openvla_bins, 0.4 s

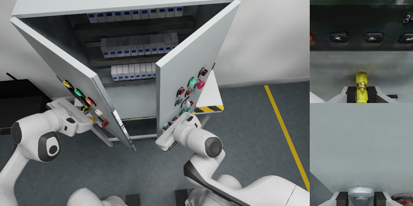R 58 111 840, -48 -12 87, 70 -64 30, 30. L -324 32 834, 46 -24 85, 80 54 -28, 13. Camera 1174, -2 -44 -90

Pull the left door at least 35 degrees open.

128 128 127 128 129 130 158 127 128 128 128 128 128 149
